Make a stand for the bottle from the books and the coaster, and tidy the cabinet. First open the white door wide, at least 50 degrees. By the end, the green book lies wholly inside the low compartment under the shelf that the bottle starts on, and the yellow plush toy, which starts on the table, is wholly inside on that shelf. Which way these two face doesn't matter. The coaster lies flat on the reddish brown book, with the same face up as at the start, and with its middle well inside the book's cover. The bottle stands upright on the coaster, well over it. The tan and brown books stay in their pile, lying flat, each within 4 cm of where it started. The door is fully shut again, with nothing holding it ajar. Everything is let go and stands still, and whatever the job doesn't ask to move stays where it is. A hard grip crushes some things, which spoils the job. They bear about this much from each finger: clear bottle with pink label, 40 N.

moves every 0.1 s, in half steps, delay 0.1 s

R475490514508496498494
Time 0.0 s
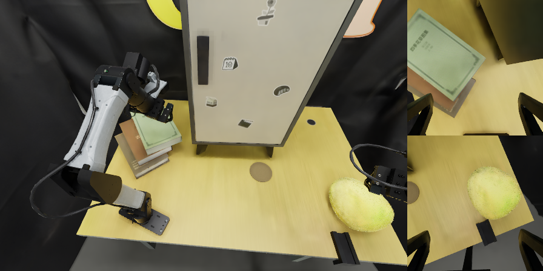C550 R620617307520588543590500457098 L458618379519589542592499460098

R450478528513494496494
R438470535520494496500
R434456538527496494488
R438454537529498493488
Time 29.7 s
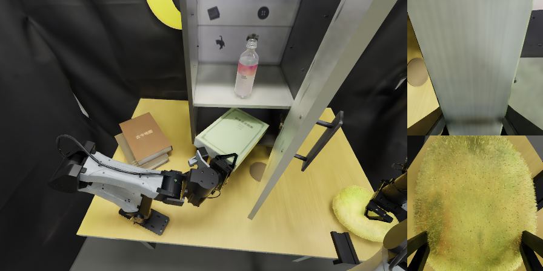C550 R645666311503600496422499437097 L525634342565516574514401509041

R498520528509516503500 L548520555519508473490
R500520529511508503500 L545518551519514473490
R502490535511504503500 L534506538518522478490
R506462542509504502500 L526494524517526480490
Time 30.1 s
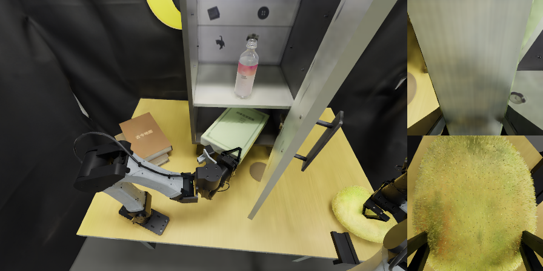C550 R645666311502600496417499444097 L531641354563505578504400503041

R509446543509502502500 L519484509516528483490
R511432522511494501500 L513484502516530485490
R505428488511484503500 L508496500514534492490
R508444464516474504500 L501502498513536496490
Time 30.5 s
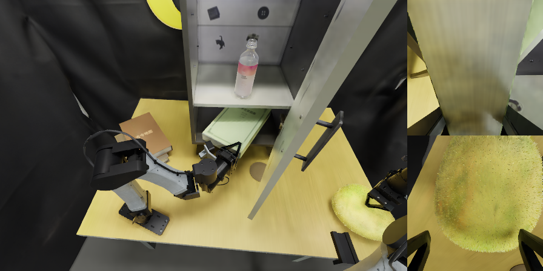C550 R647658318502600504417504444097 L531641359565496575495400499041

R519454451523466501500 L499502496512538498490
R527464452529458500500 L499498490513540500490
R532472461532452497500 L500494485512542498490
R537484476536448495500 L500488479512544498490
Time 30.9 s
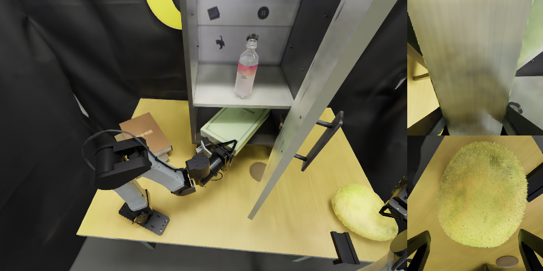C550 R650653309497599513423506436097 L528644364571495570495400498041

R538492480536446495500 L497480476513544494490
R541492484538446493500 L499476475512540492490
R544494487538446493500 L500478473512538490490
R547502490538446493500 L507480473510532491490
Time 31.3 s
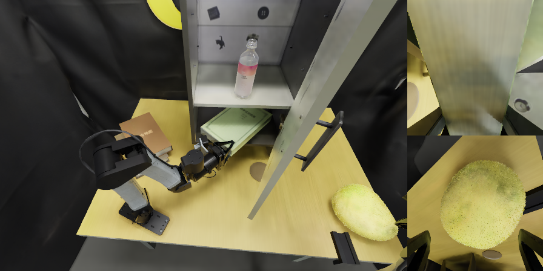C550 R656652303492596528437516424097 L526648366578499563499400499041

R551508495538446495500 L508484472510528491490
R551512502538446495500 L511498480507520494490
R546514507538448495500 L507514488503514497490
R535522521539448497500 L503526495500510500490
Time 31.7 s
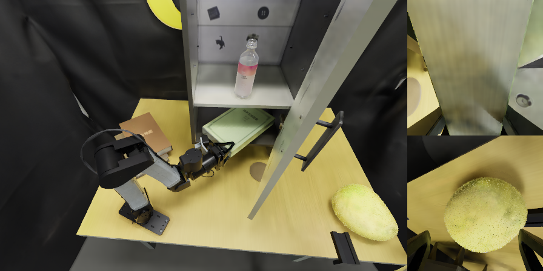C550 R664655300485590541454530417097 L527650365581500558500400500041

R528532531539450499500 L498528501500508500490
R521540544538452501500 L497508497503508495490
R514540548537458504500 L498500492505508494490
R509532545532466503500 L499498490503510497490
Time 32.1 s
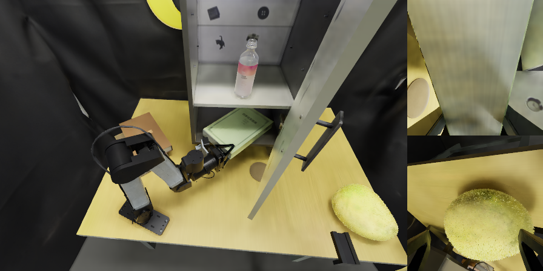C550 R669662303473582550471542414097 L527654366581502558501400502041

R504522541528472502500 L498498488503510497490
R503514537523476499500 L498496488503510497490
R502508533521480500500 L497498489503510497490
R497510532519484501500 L499496490503508497490
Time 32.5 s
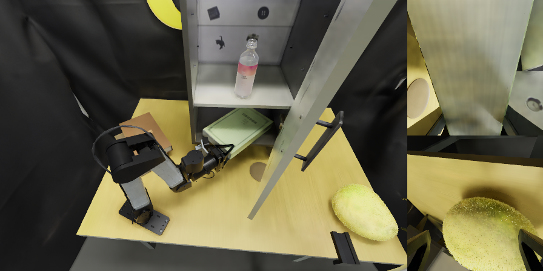C550 R671668307465576554480550416097 L527655366581502558501400502041

R496510528515486502500 L502496491501508498490
R495508526515488502500 L503494491502506499490
R499508525513488502500 L504494493
R499510525513488502500 L504494493
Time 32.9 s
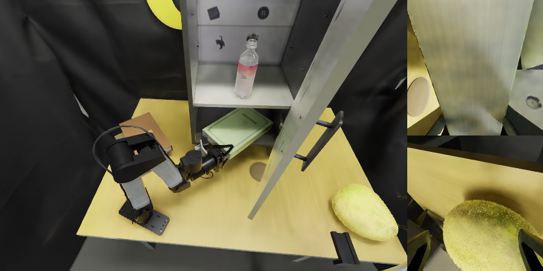C550 R671670310462574556484554418097 L527655366582501557501400501041

R499508523513490500500 L503494495
R495504518511492501500 L501494498501502498540
R494500516509494502500 L500494500501500498540
R496500514507494502500 L500496500500500500540
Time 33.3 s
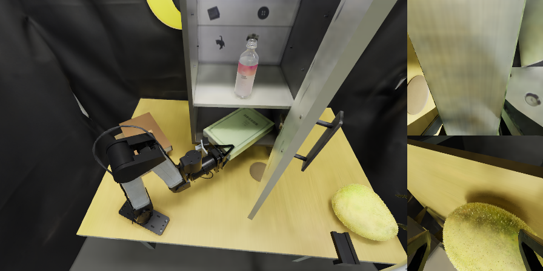C550 R672671312460572557486556419097 L527652365584498555498400499062

R495500512507496502500 L499528502493498511511
R497500511507496502500 L499532504491498511506
R497500511506496500500 L499534504491498511500
R497502509 L501536504491498511500
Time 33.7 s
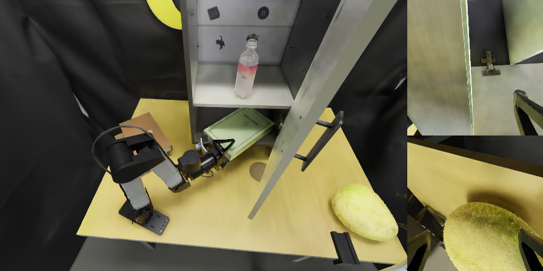C550 R671671312459571557487557419097 L527649365584493554495400496088

R498500507 L501536504491498511500
R499500504 L501534504491498511500
L501534502491498511500
L501534502491498511500
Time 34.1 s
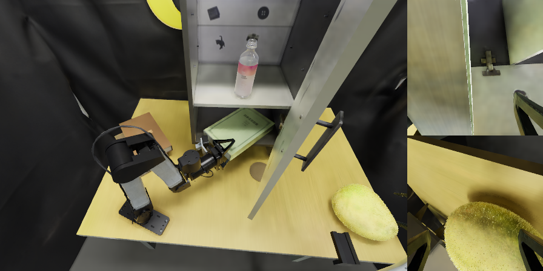C550 R671671313458570558488559420097 L527650365584494555495400496088

L500530500493500511500
L502522499494500508500
L501514498497500505500
L501508498
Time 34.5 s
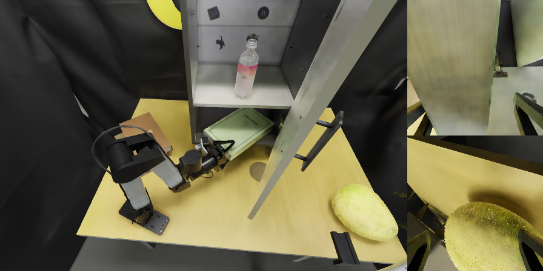C550 R671671313458570558488559420097 L527653366583499555499400500088

hold
hold
hold
L474502483502500508490
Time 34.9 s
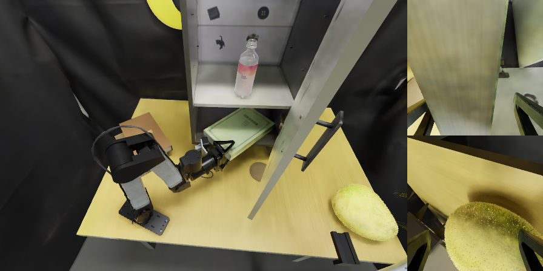C550 R671671313458570558488559420097 L527653366583500556500400500088

L450504467506500513490
L432504456510498518494
L441500455514496527486
L452508460518496539486
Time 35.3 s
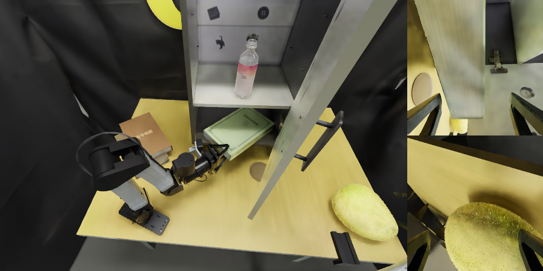C550 R671671313459570558488559420097 L521653362583501556503400499079

L472520471519494551493
L482540480520490561500
L492554488521488569489
L498544492522488566489
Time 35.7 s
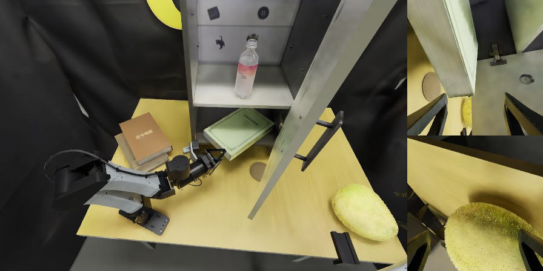C550 R671671313459570558488559420097 L517650355581509558519403487063

L496526495525488563494
L493518496527488561500
L490516495526488559491
L488516495526488559491
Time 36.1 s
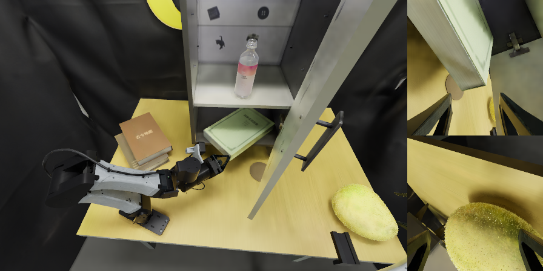C550 R671671313459570558488559420097 L518652352575524562546414478053

L489516497528488558495
L490514501528488558500
L493516504529488560500
L493514506529488560500
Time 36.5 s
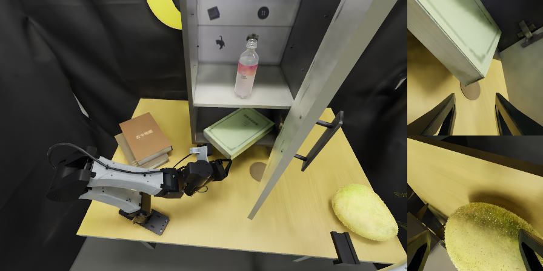C550 R671671313459570558488559420097 L519652350567532567563428471046

L494510508528488558500
L494510508528488558500
L494508508528488558500
L494508508528490558500
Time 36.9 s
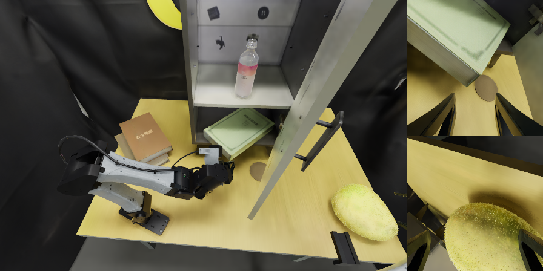C550 R671671313459570558488559420097 L522653350554541574582453466046

L492506509530490558500
L490504509530490558500
L493504525527486555500
L496502541525484549500
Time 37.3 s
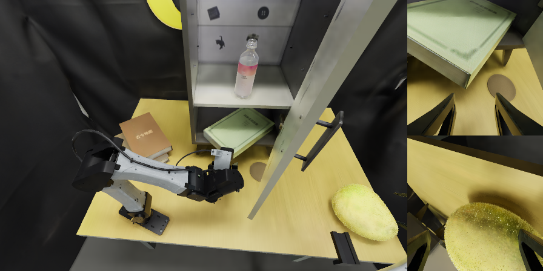C550 R671671313459570558488559420097 L524654350541543580591478465046

L490502566517480537500
L480504587512478526500
L478500571509482516500
L465496565507486510500
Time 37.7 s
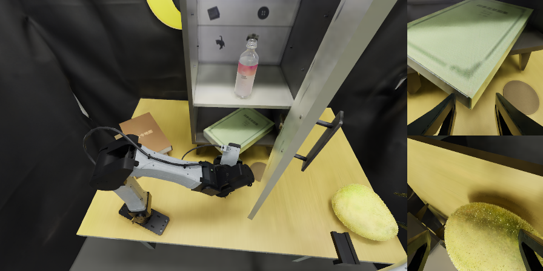C550 R671671313458570558488559420097 L525655358528544586596495472046

L459492565506488505500
L456492563505488503500
L444494571504484501500
L440492572504484501500
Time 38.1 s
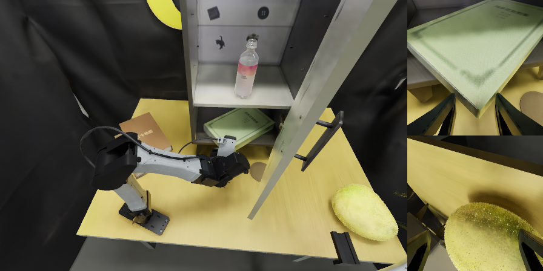C550 R671671313458570558488559420097 L520655367522543587597498477046

L445494567503486503500
L444494571503484503500
L449494567503484503500
L452496564502484501500
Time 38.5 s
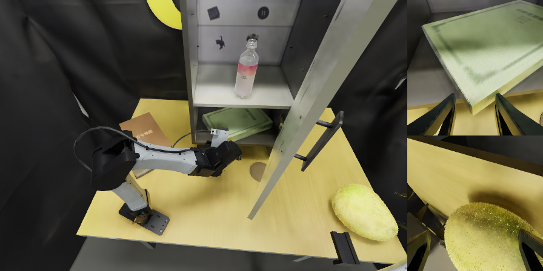C550 R671671313458570558488559420097 L514655377515543589599498484046

L464496546502488501500
L470498540502490501500
L474500537503490503500
L472500540503490503500
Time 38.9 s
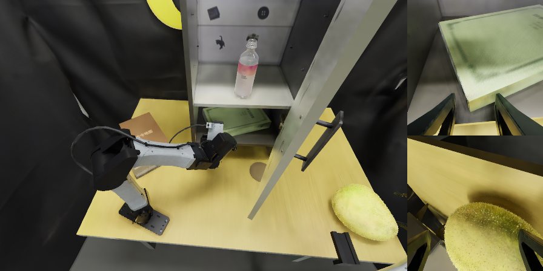C550 R671671313458570558488559420097 L510654384511543590599498489046

L474502537501490504500
L479502534501490504500
L480502531501490504500
L482500530501492502500
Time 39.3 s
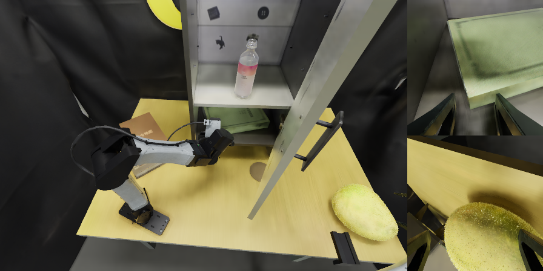C550 R671671313458570558488559420097 L507654388508543590600498492046

L482498530502492501500
L482498530502492501500
L486498523502492501500
L489498518501494502500
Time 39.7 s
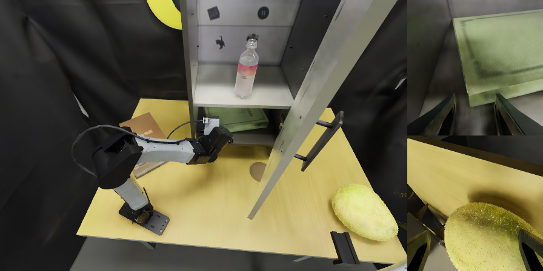C550 R671671313458570558488559420097 L506654390506543590600498494046

L490496516501494502500
L490496516502494501500
L489496514
L489496514
L491498511
L492498509
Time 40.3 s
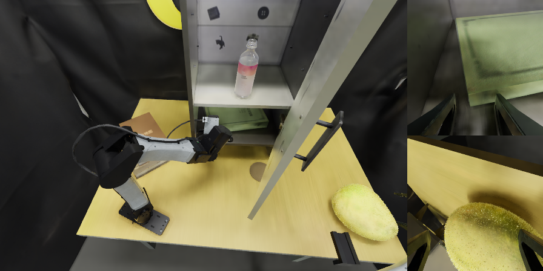C550 R671671313458570558488559420097 L505654392505543590600498496046

L495498506
L497498503
L496498501
hold
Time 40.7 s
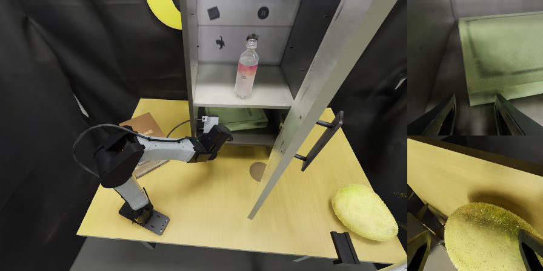C550 R671671313458570558488559420097 L505654392504542591600499497046

hold
L497494476
L495490449
L495484422
L495480401
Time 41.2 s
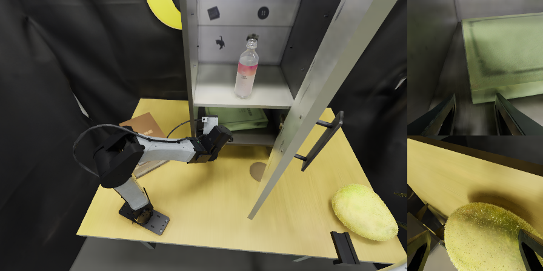C550 R671671313458570558488559420097 L504653390501541591600500499046

L491488421
L493462448500506500507
L500432466504512501507
L514390471510520497500
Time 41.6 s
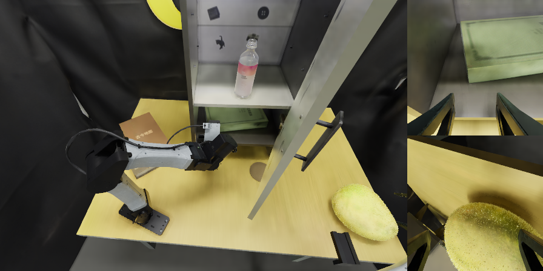C550 R671671313458570558488559420097 L505648381503539592600499497051

L526360469515524493500
L532356467517528495508
L531364466519530501508
L531372470518530503500
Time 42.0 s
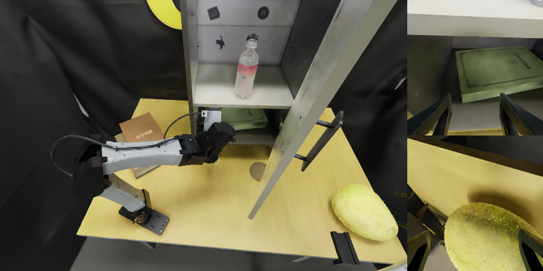C550 R671671313458570558488559420097 L508627379513530595599492489058

L534368475520532502500
L540360486520534498500
L543358491522538496500
L546356499524540495500
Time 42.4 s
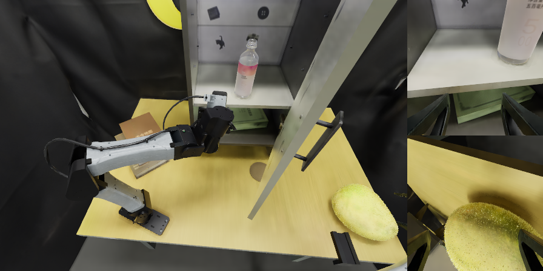C550 R671671313458570558488559420097 L512607378522520596598495479060

L546356507525540494500
L549358510528542496500
L559362509529544498500
L562368506530546497500
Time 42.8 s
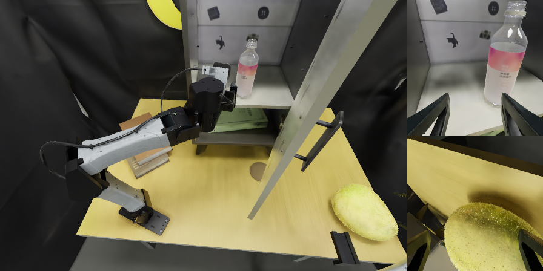C550 R671671313458570558488559420097 L515583383533506594594494468060

L564366504532548497500
L552408493525540499500
L542448481517532501500
L536484473509526503500
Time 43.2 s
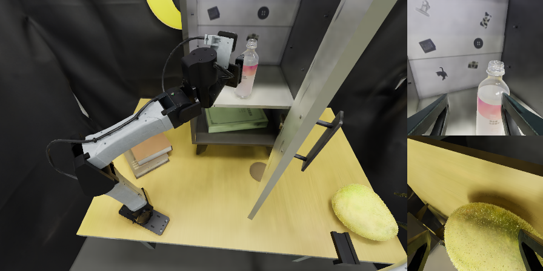C550 R671671313458570558488559420097 L520565387543493590590496456060

L530494474505522503500
L527496477504518501500
L525496478502516499500
L521496481502514499500
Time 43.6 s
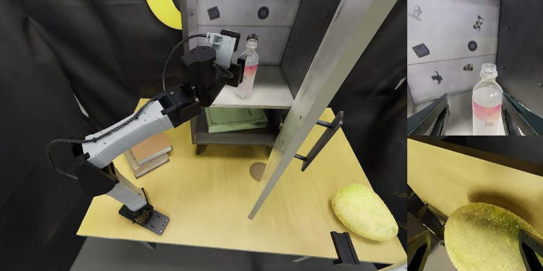C550 R671671313458570558488559420097 L521564387548492588588499452060

L514498485502510499500
L509498489502508499500
L506500492
L501502496
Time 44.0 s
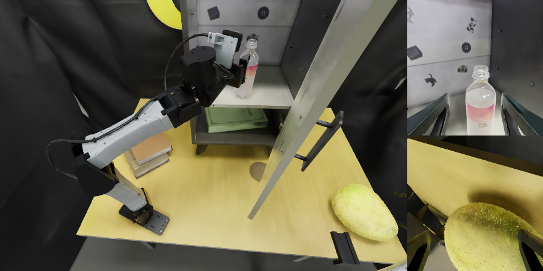C550 R671671313458570558488559420097 L523564385552491585585499448060

L498504499
L496502499
L496500499
L494496500
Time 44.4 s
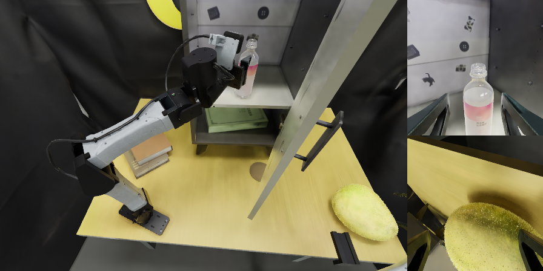C550 R671671313458570558488559420097 L524565385553491585585500447060

L494494500
L494494500
L494496500
L496496499
L496498501
hold
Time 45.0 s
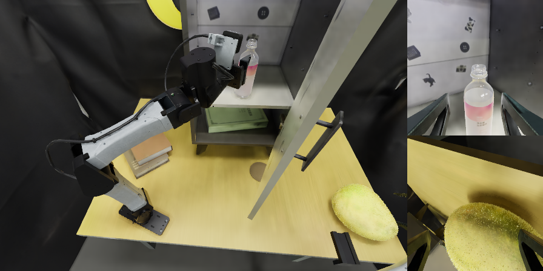C550 R671671313458570558488559420097 L524564385553491585585499447060

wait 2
L520498523
L539494547
L543494548
L549500558498500501495
L544502558498502501495
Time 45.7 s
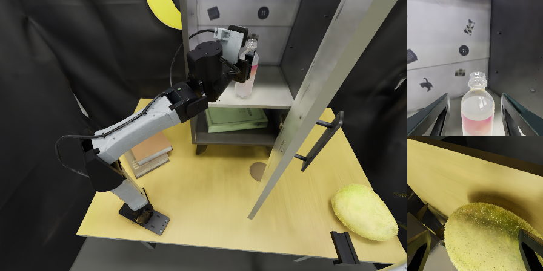C550 R671671313458570558488559420097 L528563389552490585585499448059

L543490560500502500493
L538496557498502501495
L532504545
L523512529495504504500
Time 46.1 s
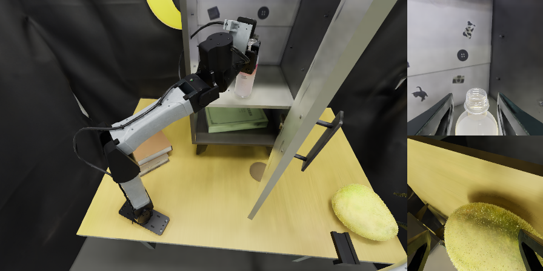C550 R671671313458570558488559420097 L533560397551488585586499448051

L515516516495504504500
L510514512495502504495
L510514512497502503495
L508514512497502503492
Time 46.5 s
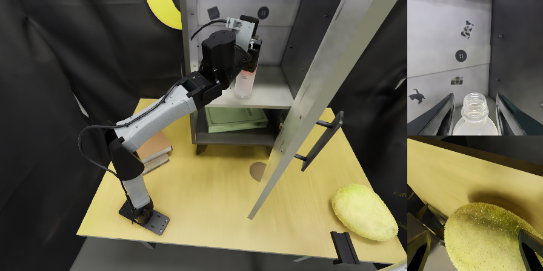C550 R671671313458570558488559420097 L535561399552489585585499448048

L508512512497502503492
L508514512497500503492
L509512508496500501492
L506508505496500501492
